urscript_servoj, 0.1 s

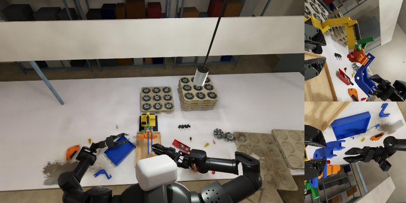R joints -81 -71 117 -135 9 5 -14, 372 -10 224, 48 85 -21, 42 -1 91, 24. L joints -32 54 -53 -66 41 -51 -51, 479 180 192, 28 -96 -7, -85 -21 -48, 25. Camera -57 16 1258, 64 -3 -77, -5 -100 0
servoj([-1.4061, -1.2459, 2.0421, -2.3553, 0.1530, 0.0906, -0.2506]) # right
rq_move(188) # right
servoj([-0.5532, 0.9469, -0.9212, -1.1551, 0.7211, -0.8892, -0.8948]) # left
rq_move(186) # left

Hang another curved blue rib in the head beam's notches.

servoj([-1.3984, -1.2397, 2.0473, -2.3499, 0.1578, 0.0951, -0.2569]) # right
rq_move(255) # right
